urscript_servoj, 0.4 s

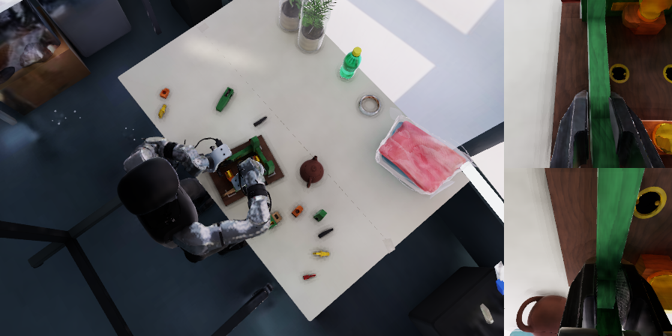R joints -84 -38 92 6 -26 -12 64, 313 -57 33, 26 -5 -96, 12 99 -2, 14. L joints -20 32 -40 -34 -83 43 76, 258 57 35, 71 -11 -70, -15 -99 0, 14. Camera 107 -282 1257, 15 21 -97, 79 -61 -1
servoj([-1.4626, -0.6625, 1.5998, 0.1023, -0.4478, -0.2064, 1.1205]) # right
rq_move(211) # right
servoj([-0.3539, 0.5659, -0.6910, -0.5993, -1.4527, 0.7506, 1.3268]) # left
rq_move(211) # left

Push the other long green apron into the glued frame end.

servoj([-1.4517, -0.6795, 1.6010, 0.0677, -0.4597, -0.1483, 1.1116]) # right
rq_move(255) # right
servoj([-0.3727, 0.5705, -0.6879, -0.5857, -1.4613, 0.7714, 1.3071]) # left
rq_move(255) # left
